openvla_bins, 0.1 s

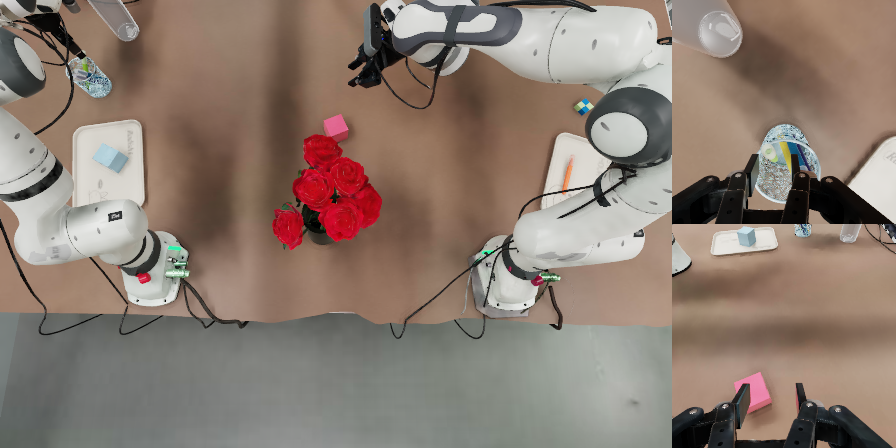R 47 -409 1009, -64 18 74, 0 -97 23, 49. L -790 -529 1123, 1 24 97, 69 70 -18, 36. Camera 1122, 0 -23 -97

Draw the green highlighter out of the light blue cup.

128 128 128 128 128 128 143 128 128 130 127 128 128 103
